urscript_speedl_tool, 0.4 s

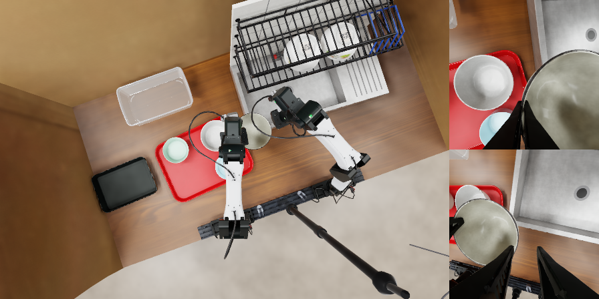R 198 1055 180, -21 97 13, 90 14 42, 32. L 37 1119 123, 8 92 37, 98 -14 14, 5. Camera 1306, -1 100 5, 100 1 0

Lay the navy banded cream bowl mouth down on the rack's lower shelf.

speedl(in_tool([0.000, 0.001, 0.000, 0.00, 0.00, 0.01]), a=5) # right
rq_move(165) # right
speedl(in_tool([0.006, 0.012, 0.004, 0.00, -0.01, 0.00]), a=5) # left
rq_move(255) # left
